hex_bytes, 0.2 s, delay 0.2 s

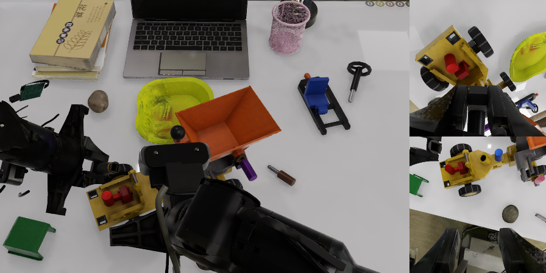R -44 513 206, -26 90 35, 96 19 21, 41. L -173 580 333, 39 88 27, 15 -35 92, 18. Camera 726, 0 83 56, 100 0 0

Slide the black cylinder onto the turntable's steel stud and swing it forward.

7E07C580F82284881B8AD73171C823823701726FFF
